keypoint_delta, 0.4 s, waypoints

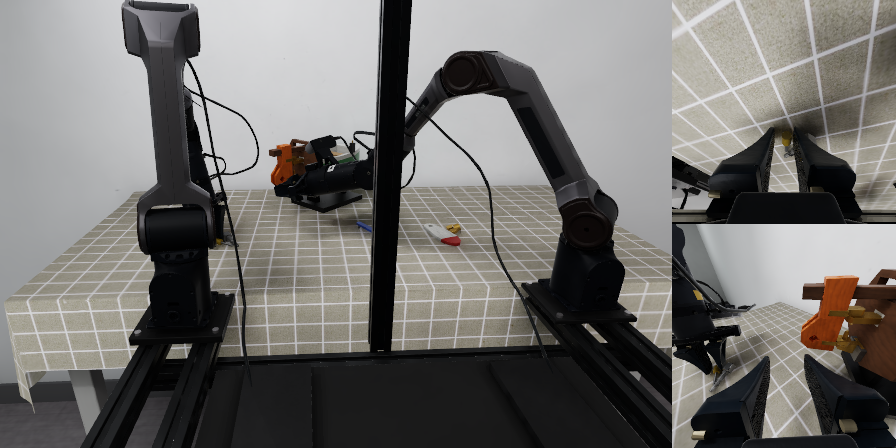R -108 280 916, -82 30 49, 52 1 86, 40. L -253 360 816, 22 97 -8, 29 1 96, 22. Camera 375, 0 37 93, 100 0 0

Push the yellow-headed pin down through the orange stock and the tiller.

R500500500498500496503500504 L502501501498499501500501509
